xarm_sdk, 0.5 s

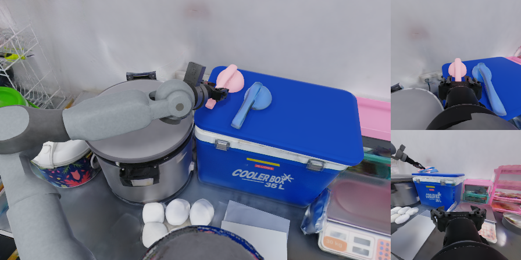R 306 -461 278, 90 35 -27, 37 -93 2, 102. L 681 92 427, 83 -26 -49, -30 -96 1, 51. Camera -6 2 1027, 62 16 -77, 27 -96 2
right.set_servo_cartesian([306.0, -460.7, 278.4, 176.6, -74.6, 25.0])
right.set_gripper_position(850)
left.set_servo_cartesian([681.4, 91.9, 427.3, 178.7, -60.6, -16.0])
left.set_gripper_position(427)

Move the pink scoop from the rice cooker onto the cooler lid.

right.set_servo_cartesian([375.4, -383.9, 318.2, 111.7, -60.0, 92.0])
left.set_servo_cartesian([598.7, 160.0, 462.1, 174.8, -66.1, -17.2])
left.set_gripper_position(332)
